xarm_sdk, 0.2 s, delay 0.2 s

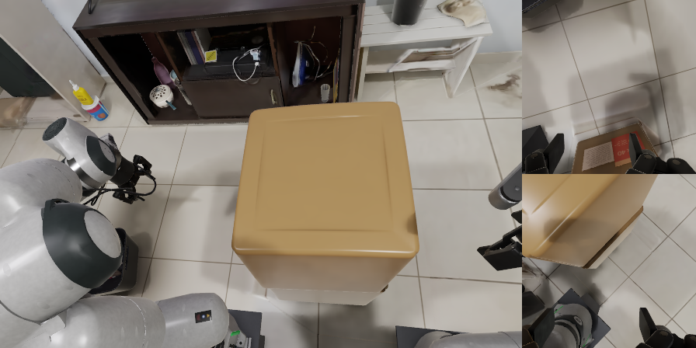R 197 -295 446, 16 17 -97, 70 -71 -1, 89. L 389 554 198, 6 -12 -99, 96 -28 9, 72. Camera -7 -6 1030, 47 20 -86, 11 -98 -17
right.set_servo_cartesian([196.5, -295.3, 445.8, -179.6, -13.4, 44.4])
right.set_gripper_position(850)
left.set_servo_cartesian([389.2, 553.7, 197.8, 174.8, 5.4, 73.4])
left.set_gripper_position(686)

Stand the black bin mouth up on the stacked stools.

right.set_servo_cartesian([196.9, -298.2, 455.9, -179.9, -12.8, 46.0])
left.set_servo_cartesian([315.5, 679.2, 128.3, 173.7, 2.9, 83.7])
left.set_gripper_position(593)
